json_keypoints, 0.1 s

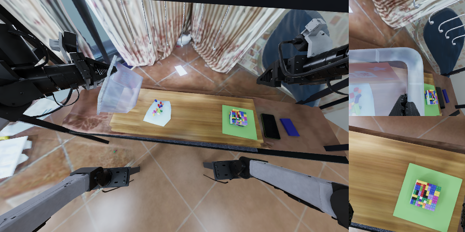R 282 -347 314, 48 2 -88, 4 -100 0, 94. L 346 184 313, 62 -71 -34, -27 -60 75, 2. Camera 59 -1 550, 41 -4 -91, -6 -100 2
{"right": {"points": [224.2, -350.0, 419.0, 280.1, -290.5, 314.2, 284.2, -404.4, 313.6]}, "left": {"points": [271.3, 268.6, 353.9, 342.9, 177.3, 321.4, 348.9, 190.8, 304.5]}}

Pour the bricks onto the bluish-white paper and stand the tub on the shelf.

{"right": {"points": [224.1, -350.0, 419.1, 280.1, -290.4, 314.4, 284.1, -404.3, 313.8]}, "left": {"points": [277.6, 291.8, 346.0, 345.1, 205.6, 295.8, 350.1, 219.7, 282.4]}}
